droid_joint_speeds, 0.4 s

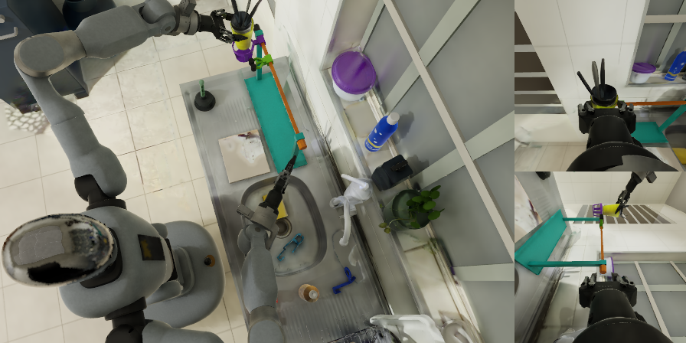R joints -145 -72 82 106 24 -29 41, 568 160 313, 69 72 1, -1 -1 100, 44. L joints 55 38 9 -87 -117 12 23, 540 631 410, 87 0 -50, 0 -100 0, 76. Camera 347 -166 1444, 8 28 -96, 96 -29 0

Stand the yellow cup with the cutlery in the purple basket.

[0.00, 0.00, 0.00, 0.00, 0.00, 0.00, 0.00, 0.55, 0.00, -0.03, 0.03, -0.02, 0.02, -0.05, -0.02, 0.66]
